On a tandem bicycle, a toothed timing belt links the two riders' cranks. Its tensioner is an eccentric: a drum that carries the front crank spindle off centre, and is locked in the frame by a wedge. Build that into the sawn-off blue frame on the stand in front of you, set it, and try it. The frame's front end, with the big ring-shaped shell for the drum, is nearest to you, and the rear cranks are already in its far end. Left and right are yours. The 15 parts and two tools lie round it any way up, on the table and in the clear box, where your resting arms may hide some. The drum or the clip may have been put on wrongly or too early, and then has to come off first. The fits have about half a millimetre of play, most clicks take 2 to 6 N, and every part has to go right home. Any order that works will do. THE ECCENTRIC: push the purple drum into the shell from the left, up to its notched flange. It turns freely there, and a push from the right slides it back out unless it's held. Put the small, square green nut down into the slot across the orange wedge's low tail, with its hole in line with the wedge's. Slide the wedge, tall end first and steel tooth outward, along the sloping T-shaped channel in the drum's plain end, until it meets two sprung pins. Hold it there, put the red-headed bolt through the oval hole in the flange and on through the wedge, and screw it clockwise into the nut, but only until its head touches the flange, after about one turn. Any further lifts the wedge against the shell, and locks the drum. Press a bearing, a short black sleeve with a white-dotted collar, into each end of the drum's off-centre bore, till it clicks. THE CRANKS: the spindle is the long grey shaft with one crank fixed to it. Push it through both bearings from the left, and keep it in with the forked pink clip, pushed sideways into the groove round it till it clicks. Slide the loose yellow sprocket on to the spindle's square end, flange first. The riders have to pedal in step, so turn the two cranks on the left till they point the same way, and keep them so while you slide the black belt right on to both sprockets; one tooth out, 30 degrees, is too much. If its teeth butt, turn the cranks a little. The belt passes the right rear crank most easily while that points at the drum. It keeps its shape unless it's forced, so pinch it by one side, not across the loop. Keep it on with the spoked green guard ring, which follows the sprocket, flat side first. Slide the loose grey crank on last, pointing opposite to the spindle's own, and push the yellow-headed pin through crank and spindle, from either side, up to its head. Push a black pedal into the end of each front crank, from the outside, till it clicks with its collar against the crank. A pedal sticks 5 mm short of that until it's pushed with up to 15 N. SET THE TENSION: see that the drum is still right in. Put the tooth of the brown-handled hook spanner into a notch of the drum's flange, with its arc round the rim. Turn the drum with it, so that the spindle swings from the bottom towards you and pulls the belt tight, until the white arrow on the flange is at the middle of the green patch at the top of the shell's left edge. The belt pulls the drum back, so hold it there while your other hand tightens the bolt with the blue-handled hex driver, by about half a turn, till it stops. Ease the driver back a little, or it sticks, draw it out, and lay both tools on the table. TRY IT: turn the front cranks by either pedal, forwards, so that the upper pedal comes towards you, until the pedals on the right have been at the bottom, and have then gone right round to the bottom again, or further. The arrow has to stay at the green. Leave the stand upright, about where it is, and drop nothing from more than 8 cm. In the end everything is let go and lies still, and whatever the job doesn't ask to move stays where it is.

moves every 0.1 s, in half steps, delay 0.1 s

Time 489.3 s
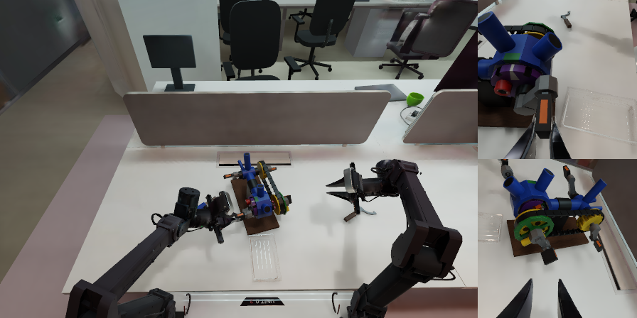C548 R573665363414546523509469595022 L500679342584546527530502405011

L509558476
L506560489
L504560497
L499558510
L497554519
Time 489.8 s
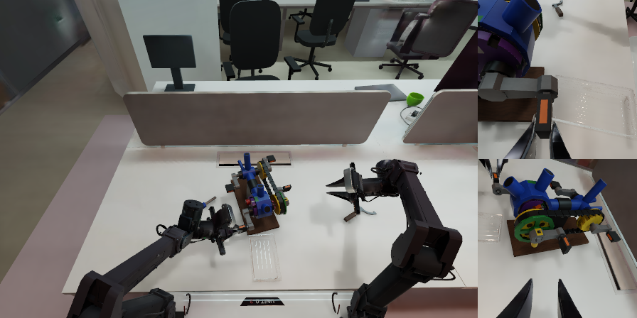C548 R573665363414546523509469595022 L501691338585547524528499404011

L492550529
L491546536
L488540544507498503490
L486536553507496505490
L481528561507494507490
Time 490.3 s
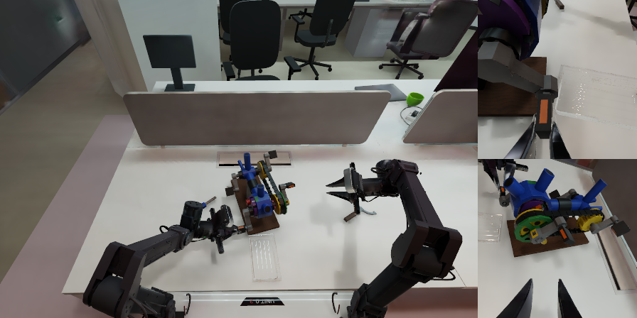C548 R573665363414546523509469595022 L500700342587545520525495403011

L480522568509492509490
L477510576512490510490
L476502582514490512490
L474488587518488512490
L475476589520488509490
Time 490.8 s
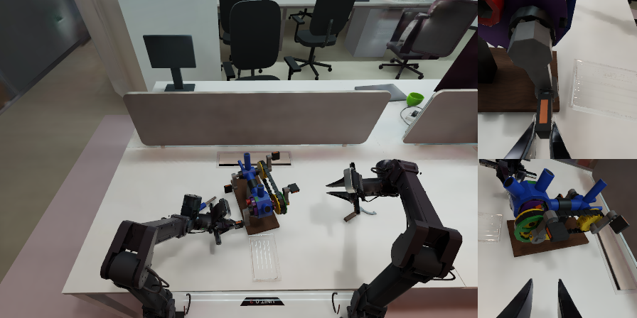C548 R573665363414546523509469595022 L498704350587546516524489403011

L476460584521490507490
L477448578521492505490
L483438563518494501490
L487432550516498498490
L493430533514500496490
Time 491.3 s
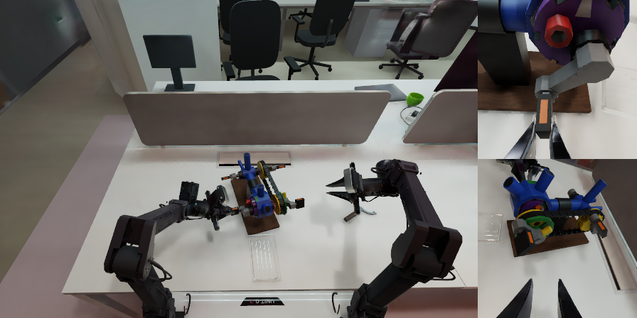C548 R573665363414546523509469595022 L495699362584550522529494404011

L497426521512500496490
L501426506510502497490
L503428495507502495490
L508434483505504495490
L510440472503504495490
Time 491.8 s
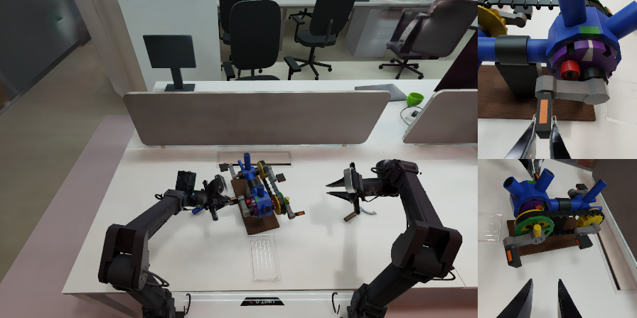C548 R573665363414546523509469595022 L494686364583550525530499405011

L513450464
L516458457
L517468451
L518476447
L518488443497504496490
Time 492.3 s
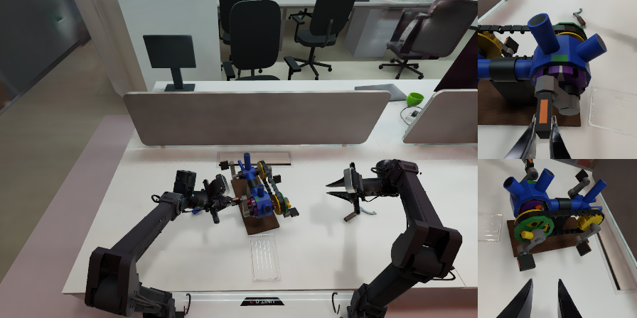C548 R573665363414546523509469595022 L496677357583549527530502405011

L518498443495504497490
L513502462495502497490
L511508466495502497490
L509512468
L511514466
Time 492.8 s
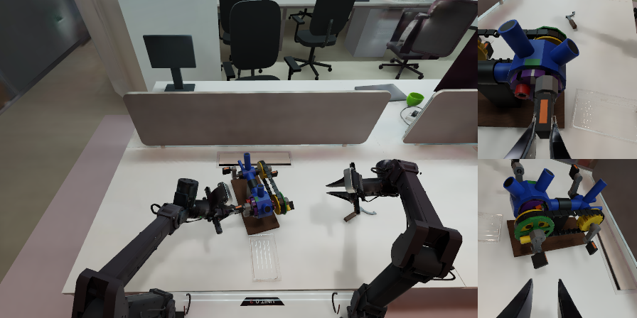C548 R573665363414546523509469595022 L499676349584548527530502405011

L510512472496504499490
L509514476494504499490
L507516477494504499490
L507518477496504499490
L507520477496504499490
